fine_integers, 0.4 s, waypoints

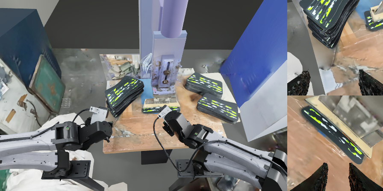R 214 -176 102, 75 17 -64, 53 -73 43, 29. L 168 124 149, 73 -20 -66, -27 -96 -1, 62. Camera -176 -43 853, 57 -1 -82, -1 -100 0
21365,-17632,10183,24874,10774,12543,2882,16768,12379,14855,27420,-3819,12488,6192

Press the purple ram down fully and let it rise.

21886,-17713,15494,21193,16634,11365,1848,16761,12375,14845,27417,-3822,12482,6108
